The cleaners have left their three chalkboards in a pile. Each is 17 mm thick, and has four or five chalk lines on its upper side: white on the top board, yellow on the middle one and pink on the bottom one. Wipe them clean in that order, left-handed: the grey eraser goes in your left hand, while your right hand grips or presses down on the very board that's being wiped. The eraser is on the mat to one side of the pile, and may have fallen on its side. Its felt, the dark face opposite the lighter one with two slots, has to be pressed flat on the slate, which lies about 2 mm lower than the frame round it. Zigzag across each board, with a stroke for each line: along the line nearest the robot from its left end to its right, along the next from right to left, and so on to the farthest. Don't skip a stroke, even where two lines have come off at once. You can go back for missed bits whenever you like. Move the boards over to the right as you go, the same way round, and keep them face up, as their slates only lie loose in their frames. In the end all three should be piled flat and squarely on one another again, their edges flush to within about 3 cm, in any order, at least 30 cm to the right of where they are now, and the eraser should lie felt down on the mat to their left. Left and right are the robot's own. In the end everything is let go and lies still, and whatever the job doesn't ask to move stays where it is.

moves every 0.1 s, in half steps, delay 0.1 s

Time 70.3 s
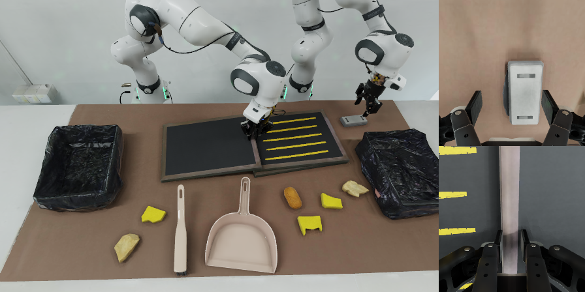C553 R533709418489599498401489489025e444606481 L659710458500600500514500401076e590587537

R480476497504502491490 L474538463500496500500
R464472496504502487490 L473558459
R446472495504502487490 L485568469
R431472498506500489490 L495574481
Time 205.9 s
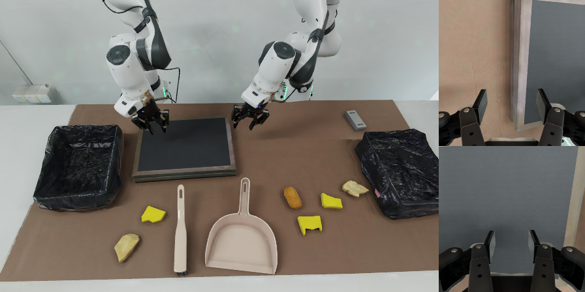C553 R439689410513599501401514492045e406584519 L520691416471596497405471491065e596586514

L510490514
L510490512
L508492512
L503494509
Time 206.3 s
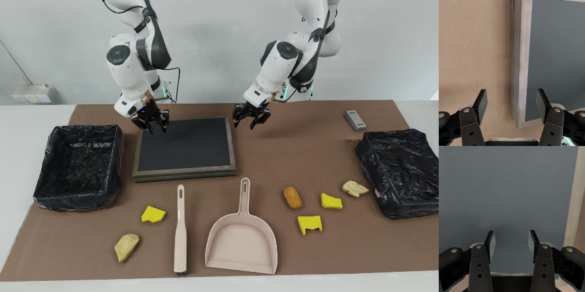C553 R439689410513599501401514492045e406584519 L521690417470595498405469492065e596586515

L499498506
L496500501
L496502499
L496504497
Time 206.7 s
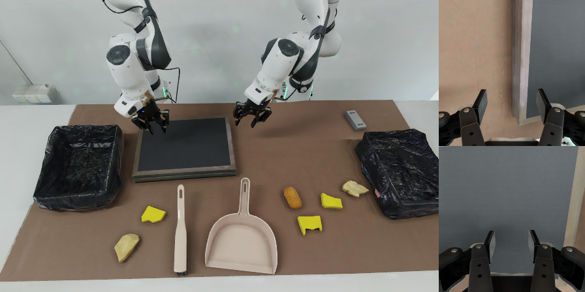C553 R439689410513599501401514492045e406584519 L521690418470595497405470492065e596586517

L496504497
L496504497
L496502497
L496502497
L497502495
L497502495
L497502495
L496502497
L496502497
L496502497
L497502495
L497500495
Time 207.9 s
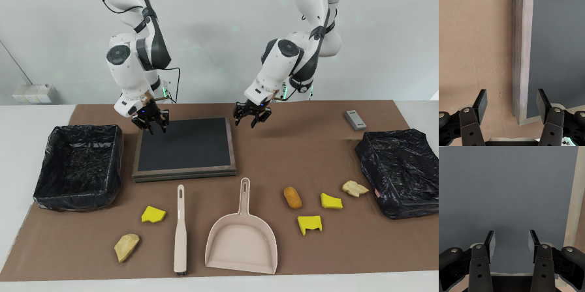C553 R439689410513599501401514492045e406584519 L521690418470595498405470492065e596586517

L497498495
L497498495
L496498497
hold
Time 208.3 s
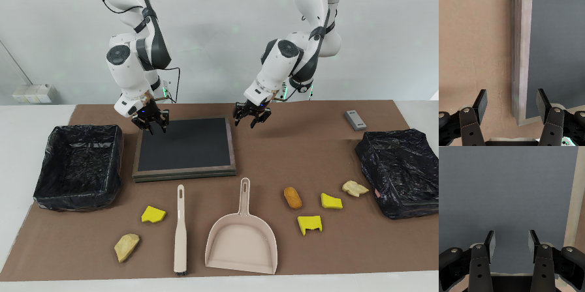C553 R439689410513599501401514492045e406584519 L521690418469595498405469492065e596586516

done
